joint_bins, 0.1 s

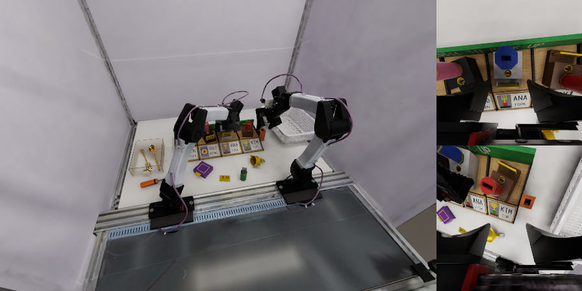R joints 4 81 63 -41 -16 -3, 321 -238 145, 48 31 -82, 26 -94 -20, 89. L joints -48 122 99 -29 -28 -34, 400 -41 95, 70 -6 -71, -9 -100 1, 89. Camera -432 176 756, 72 -14 -68, -19 -98 0

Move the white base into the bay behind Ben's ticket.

128 128 128 128 128 128 255 129 132 129 131 128 129 255
